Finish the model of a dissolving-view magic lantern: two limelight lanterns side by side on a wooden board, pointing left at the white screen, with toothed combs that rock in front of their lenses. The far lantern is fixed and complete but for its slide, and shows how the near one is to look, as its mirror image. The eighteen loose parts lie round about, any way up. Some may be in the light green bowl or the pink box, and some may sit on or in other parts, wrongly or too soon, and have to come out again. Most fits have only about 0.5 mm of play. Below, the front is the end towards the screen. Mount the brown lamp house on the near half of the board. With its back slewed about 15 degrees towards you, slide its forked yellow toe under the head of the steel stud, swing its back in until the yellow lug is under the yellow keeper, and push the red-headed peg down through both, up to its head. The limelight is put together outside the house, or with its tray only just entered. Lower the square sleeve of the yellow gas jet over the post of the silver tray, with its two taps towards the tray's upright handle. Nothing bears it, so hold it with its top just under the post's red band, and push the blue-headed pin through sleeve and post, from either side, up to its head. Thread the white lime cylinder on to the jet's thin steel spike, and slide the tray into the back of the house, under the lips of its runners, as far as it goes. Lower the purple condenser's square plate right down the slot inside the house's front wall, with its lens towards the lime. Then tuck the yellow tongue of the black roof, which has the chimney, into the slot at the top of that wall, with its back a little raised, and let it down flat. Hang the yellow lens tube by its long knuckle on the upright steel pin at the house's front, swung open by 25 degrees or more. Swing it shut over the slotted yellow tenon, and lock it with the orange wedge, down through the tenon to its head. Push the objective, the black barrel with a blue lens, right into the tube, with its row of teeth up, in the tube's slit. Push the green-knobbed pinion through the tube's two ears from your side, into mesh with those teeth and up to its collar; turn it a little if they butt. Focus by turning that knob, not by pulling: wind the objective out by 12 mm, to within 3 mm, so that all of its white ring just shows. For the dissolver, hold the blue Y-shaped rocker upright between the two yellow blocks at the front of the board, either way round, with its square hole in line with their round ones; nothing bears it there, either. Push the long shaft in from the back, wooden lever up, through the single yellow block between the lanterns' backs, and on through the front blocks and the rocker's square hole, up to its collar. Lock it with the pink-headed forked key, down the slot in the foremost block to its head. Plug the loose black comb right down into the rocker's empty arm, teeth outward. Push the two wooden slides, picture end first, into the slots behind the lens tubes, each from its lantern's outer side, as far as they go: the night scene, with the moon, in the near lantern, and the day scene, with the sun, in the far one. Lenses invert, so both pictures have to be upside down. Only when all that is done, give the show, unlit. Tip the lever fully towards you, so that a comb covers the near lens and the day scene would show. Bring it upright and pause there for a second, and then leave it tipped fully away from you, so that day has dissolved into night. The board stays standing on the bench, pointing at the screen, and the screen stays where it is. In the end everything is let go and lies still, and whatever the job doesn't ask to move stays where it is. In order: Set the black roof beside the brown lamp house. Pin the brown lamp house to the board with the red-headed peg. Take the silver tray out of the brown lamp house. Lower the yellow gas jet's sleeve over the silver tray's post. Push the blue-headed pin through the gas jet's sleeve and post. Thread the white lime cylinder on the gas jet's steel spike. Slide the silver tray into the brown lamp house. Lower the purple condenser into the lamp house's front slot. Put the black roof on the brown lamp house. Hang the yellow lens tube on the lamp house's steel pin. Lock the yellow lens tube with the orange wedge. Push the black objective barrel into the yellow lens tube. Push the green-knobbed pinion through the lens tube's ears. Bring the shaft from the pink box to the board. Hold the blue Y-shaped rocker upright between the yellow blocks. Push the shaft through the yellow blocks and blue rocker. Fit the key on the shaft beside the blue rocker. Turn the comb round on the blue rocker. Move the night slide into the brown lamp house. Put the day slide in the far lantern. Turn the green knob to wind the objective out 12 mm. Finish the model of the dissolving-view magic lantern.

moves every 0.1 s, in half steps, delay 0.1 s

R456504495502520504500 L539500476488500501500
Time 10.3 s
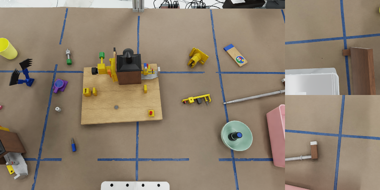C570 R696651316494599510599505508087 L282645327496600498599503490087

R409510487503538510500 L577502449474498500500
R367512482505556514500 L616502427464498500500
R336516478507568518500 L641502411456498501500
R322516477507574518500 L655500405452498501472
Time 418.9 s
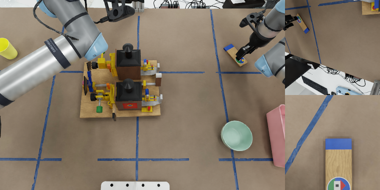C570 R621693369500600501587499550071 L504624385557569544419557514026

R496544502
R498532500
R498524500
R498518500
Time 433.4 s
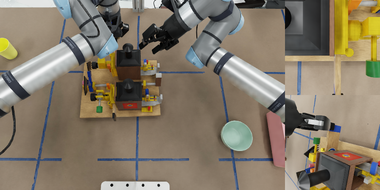C570 R502652350432572483569570517071 L471672375499600500400499497008

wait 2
L502500496
L501500490
L501500488
L499502484
L499502484
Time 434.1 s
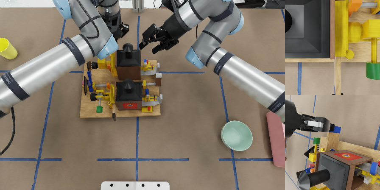C570 R502652350432572483569570517071 L471672374499600500400499497008

L499502484
L499502486
L499500488
L499500490
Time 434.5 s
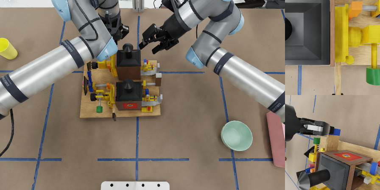C570 R502652350432572483569570517071 L471672373499600500400499497008

L499502490
L500502492
L500502492
L500502492502500500492
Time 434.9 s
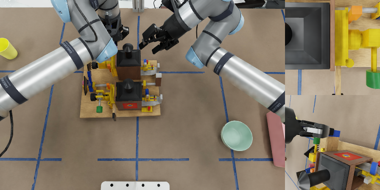C570 R502652350432572483569570517071 L471672372499600500400499497008

L500502492
L500502492
L500502492
L500502492
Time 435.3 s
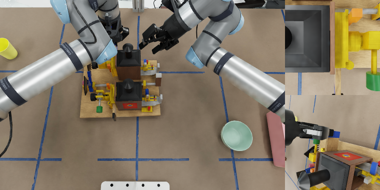C570 R502652350432571483569570517071 L471672371499600501400499497008

L500502492
L500502492
L500502492
L499504490
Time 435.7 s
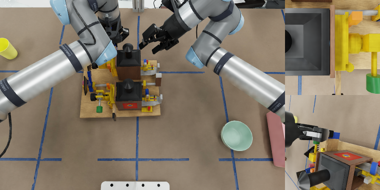C570 R502652350432571483569570517071 L471672370499600501400499497008

L500504492
L500504494
L500504494
L500502496
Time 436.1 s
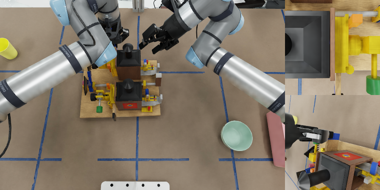C570 R502652350432571483569570517071 L471672369499600501400499497008

L500504496
L500504496
L500504496
L500504496
L500504496
L500504496
L500504496
L500504496
L500504496
L500504496
L500506492
L501508490
L501508486
L501508482
L503508478
L502508474
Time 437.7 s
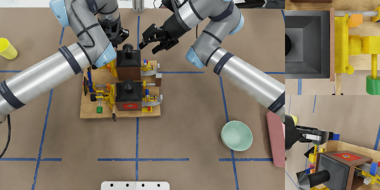C570 R502652350432571483569570517071 L471672369499600502400499497008

L502508472
L502508470
L502508470
L500500500500500500492
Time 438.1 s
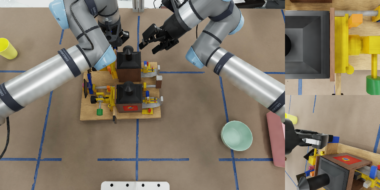C570 R502652350432571483569570517071 L471672367499600502400499497008

L500500500
L499500514
L499500514
L499500512500500500514
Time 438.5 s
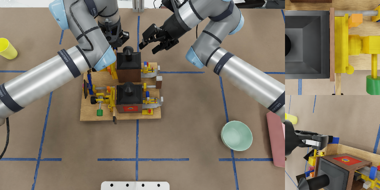C570 R502652350432571483569570517071 L471672366499600502400499497008

L500500500500500500512
L500500500500500500512
L500500500500500500512
hold
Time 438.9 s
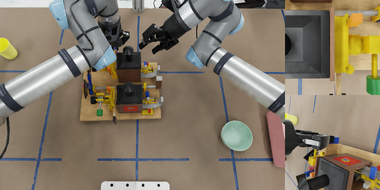C570 R502652350432571483569570517071 L471672366499600501400499497018

hold
hold
R517512487516476497500 L500480500500500500506
R537524476532454494500 L500462500500500500506
R554534465548430491469 L498444500500500500508
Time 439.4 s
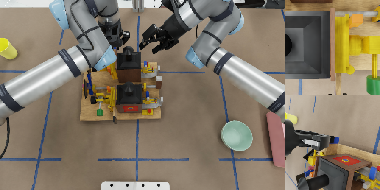C570 R503652349433572483569569520071 L471672366499600501400499498020

R567544456555414489469 L496430502500500500508
R575548451559402488462 L477420489
R579550447559394488462 L458416474
R579550447554392491474 L431412454
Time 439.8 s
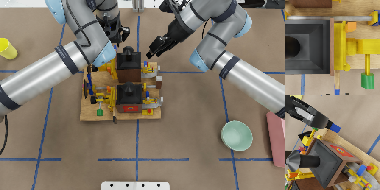C570 R510656345442579479560558556053 L471665365499600501400499498027

R579550447550390493488 L406412438
R573546452542396493500 L391410424
R567542454536402496500 L383410417
R558536460530418496500 L379412415
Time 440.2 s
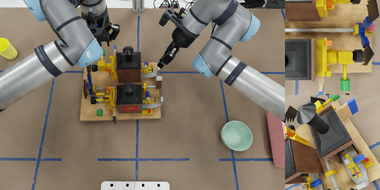C570 R517661340454585475534543583033 L463656359499600501400499498028

R548530467524430497500 L379412413
R535522476516452497500 L395424426
R523514485510470497500 L412436439
R513510489504484500500 L439456460
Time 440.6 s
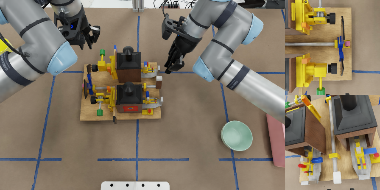C570 R524665336465589472503531595033 L447644348499600501400499498028

R508506494502492500500 L463472476
R504504496 L479484489
R502502496 L488492497
L494496500
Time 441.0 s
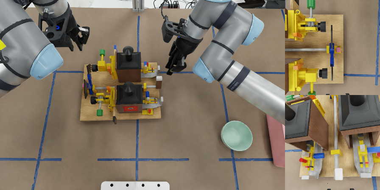C570 R525666335466590472498530596033 L442640344499600501400499498028

hold
hold
L504502504
L504502502
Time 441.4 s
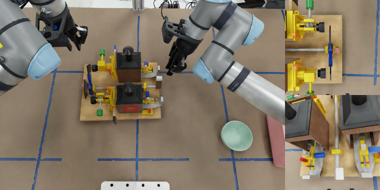C570 R526666335467590471497530596033 L441640344499600501400499497028

L504502502
L504500502
hold
hold
hold
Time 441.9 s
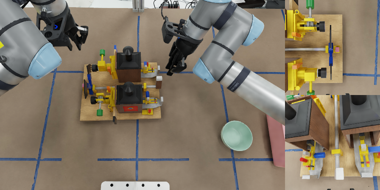C570 R526666335467590471498530595033 L441640344499600501400499497028

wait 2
R502526474510500499500 L505510478506532498500
R505550446520500501500 L509516457512562497500
R507578413530500500470 L514524437516592495500
R509594391538500502470 L516528425520612495500
R509598385540500502470 L517530419522620495500
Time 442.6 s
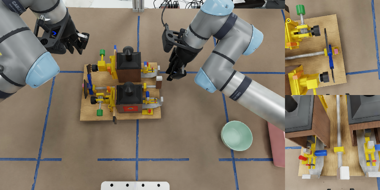C570 R526670331467591476498525597033 L442641341501600504401500513028

R509598383540500502490 L519530419522622495500
R508582401534500502482 L519530417524624495505
R507566417528500502500 L521530415524626497505
R505544444520500503500 L521530413528630498511
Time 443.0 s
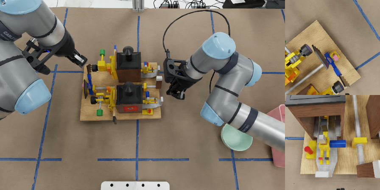C570 R527683316467594493497507600004 L445645330508599512424499564028

R502526464512500501500 L521530411532632500510
R501514480508500502500 L521530411534632504506
R501506490 L519530411538630506506
R502502494 L519530411543630511500
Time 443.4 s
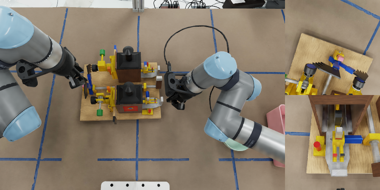C570 R528687311466594499497500600004 L448649320517597517468489594038

R500502498 L519530411547628513500
R500500498 L519530413549622517500
L519528417549618519500
L519528417551616521500
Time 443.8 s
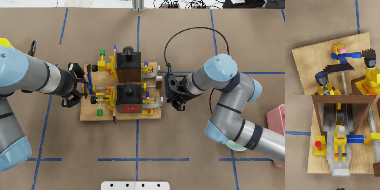C570 R528688310466594500497499600004 L450653309523594525521471593038

L519526417551616521500
L519528417553616523500
L519528417553616523500
L517526421551610521500
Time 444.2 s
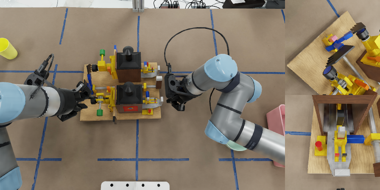C570 R528688310466594500497499600004 L453657299529590532564457564038

L518524425549604519500
L514520437541588516500
L511516447535572514500
L506510464525550511500
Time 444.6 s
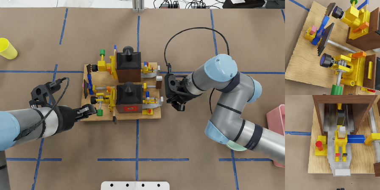C570 R528688310466594500497499600004 L455660290537586535587455521038

L503506478514530507500
L501504488508516504500
L500502494504508502500
hold
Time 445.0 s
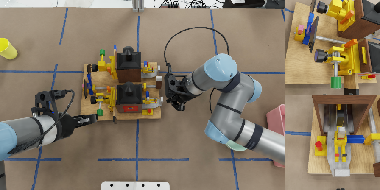C570 R528688310466594500497499600004 L456661287540585536590457503038

hold
hold
hold
hold
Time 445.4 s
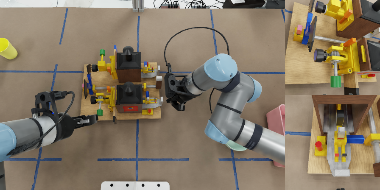C570 R527688310466594500497499600004 L456661286540584536590457501038

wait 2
R496500500
R492500500
R488500501
R488500499
R488502499
R488502497
